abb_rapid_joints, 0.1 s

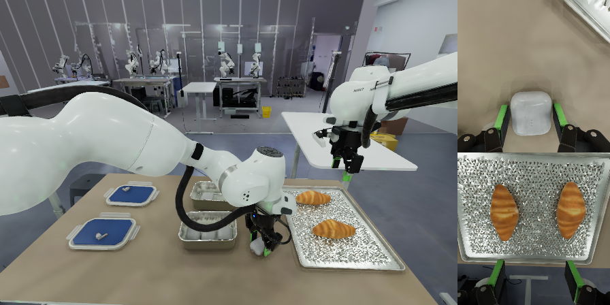R joints 35 -9 -36 -119 -6 112 -86, 516 -430 204, 0 0 -100, 100 -1 0, 76. L joints -36 32 -22 -98 14 127 -9, 374 -146 14, 0 0 -100, -81 -58 0, 55. Camera -83 -43 575, 90 0 -44, 1 -100 1
T_ROB_R: MoveAbsJ [35.1,-8.6,-35.6,-119.2,-5.7,111.6,-86.0], vmax, fine, tool0;
T_ROB_R: g_MoveTo 76.2;
T_ROB_L: MoveAbsJ [-36.5,31.5,-22.3,-97.9,14.4,126.7,-8.7], vmax, fine, tool0;
T_ROB_L: g_MoveTo 54.7;

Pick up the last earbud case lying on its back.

T_ROB_R: MoveAbsJ [35.6,-6.7,-35.9,-115.8,4.8,106.8,-86.8], vmax, fine, tool0;
T_ROB_R: g_MoveTo 75.5;
T_ROB_L: MoveAbsJ [-36.3,31.1,-22.4,-97.7,14.1,126.1,-8.4], vmax, fine, tool0;
T_ROB_L: g_MoveTo 14.4;
